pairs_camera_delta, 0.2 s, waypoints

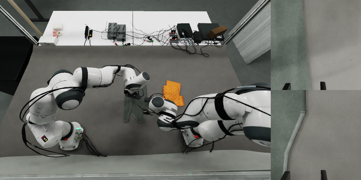R 128 210 965, -1 40 92, 100 -1 2, 40. L -71 47 1046, -43 41 81, -90 -24 -35, 39. Camera 1060, 2 -39 -92

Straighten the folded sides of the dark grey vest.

R: position x=+1 y=-1 z=+0 rotation rx=+0.2 ry=-0.4 rz=+0.1 grip=-1 | L: position x=-71 y=-1 z=-16 rotation rx=-0.1 ry=+7.4 rz=-2.0 grip=+1
